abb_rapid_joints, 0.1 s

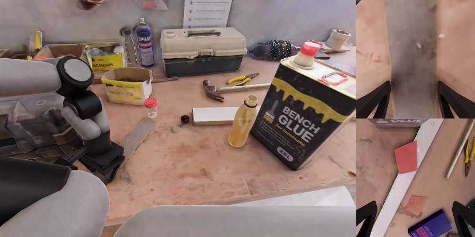R joints 3 155 4 -83 76 -63 -87, 472 -389 321, 9 20 -98, 86 49 18, 89. L joints 23 123 40 -141 -26 -75 -42, 282 256 13, -23 13 -96, 48 87 0, 56. Torso joints 536. Base. Camera 64 59 439, 70 0 -71, 0 -100 0
T_ROB_R: MoveAbsJ [3.5,154.8,4.0,-83.4,76.5,-62.7,-87.4], vmax, fine, tool0;
T_ROB_R: g_MoveTo 89.0;
T_ROB_L: MoveAbsJ [23.4,123.1,40.3,-140.8,-25.8,-75.4,-42.4], vmax, fine, tool0;
T_ROB_L: g_MoveTo 56.4;
Set_torso [536.2];
Set_base [0.0,0.0,0.0];

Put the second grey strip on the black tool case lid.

T_ROB_L: MoveAbsJ [19.0,121.0,34.8,-142.1,-25.8,-76.7,-44.3], vmax, fine, tool0;
T_ROB_L: g_MoveTo 15.7;
